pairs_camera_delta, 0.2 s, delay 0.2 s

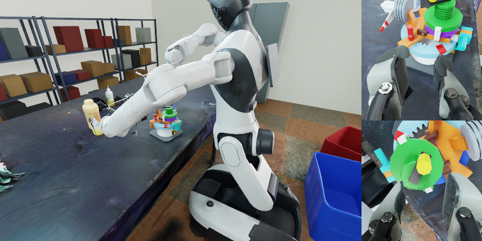R -97 -149 1139, -23 91 35, -47 -42 78, 41. L -198 -39 982, 32 -26 91, 95 15 -29, 25. Camera 684, 0 -88 -47

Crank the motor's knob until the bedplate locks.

R: position x=-4 y=+16 z=+6 rotation rx=+0.1 ry=-0.1 rz=+0.0 grip=+1 | L: position x=+0 y=+0 z=+0 rotation rx=+0.0 ry=+0.0 rz=+0.1 grip=+1
